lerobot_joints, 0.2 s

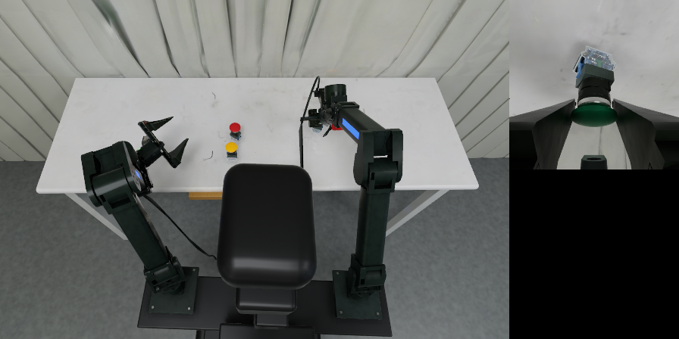R joints 6 133 99 -21 -1 -1, 569 -192 99, 56 7 -83, -11 99 1, 39. L joints 26 119 42 76 65 -125, 430 278 200, 77 -64 1, -37 -45 -81, 83. Camera -125 40 974, 48 0 -88, 2 -100 2
{"right_j1.pos": 6.2, "right_j2.pos": 133.2, "right_j3.pos": 98.6, "right_j4.pos": -21.2, "right_j5.pos": -0.7, "right_j6.pos": -0.7, "right_grip.pos": 46, "left_j1.pos": 26.2, "left_j2.pos": 118.5, "left_j3.pos": 41.9, "left_j4.pos": 76.3, "left_j5.pos": 65.4, "left_j6.pos": -124.9, "left_grip.pos": 99}

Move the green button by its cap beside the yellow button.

{"right_j1.pos": 9.3, "right_j2.pos": 129.8, "right_j3.pos": 92.9, "right_j4.pos": -19.0, "right_j5.pos": -2.9, "right_j6.pos": -3.9, "right_grip.pos": 0, "left_j1.pos": 26.2, "left_j2.pos": 118.5, "left_j3.pos": 41.9, "left_j4.pos": 76.3, "left_j5.pos": 65.4, "left_j6.pos": -124.9, "left_grip.pos": 100}
